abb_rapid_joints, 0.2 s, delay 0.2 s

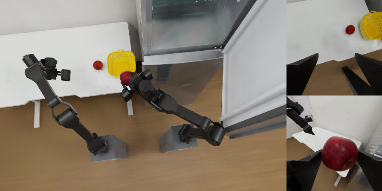R joints 49 72 60 -7 12 4, 295 42 384, 75 57 -33, 60 -80 1, 69. L joints 30 118 113 -66 21 41, 434 430 264, 44 -15 -88, -26 -96 4, 86. Camera -85 14 1224, 32 -4 -95, -13 -99 0
T_ROB_R: MoveAbsJ [49.1,71.9,59.5,-7.2,11.8,3.8], vmax, fine, tool0;
T_ROB_R: g_MoveTo 68.9;
T_ROB_L: MoveAbsJ [30.0,118.0,113.2,-66.2,20.8,41.3], vmax, fine, tool0;
T_ROB_L: g_MoveTo 86.0;

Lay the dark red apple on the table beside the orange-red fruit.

T_ROB_R: MoveAbsJ [49.8,88.5,71.4,-2.4,13.3,4.5], vmax, fine, tool0;
T_ROB_R: g_MoveTo 63.4;
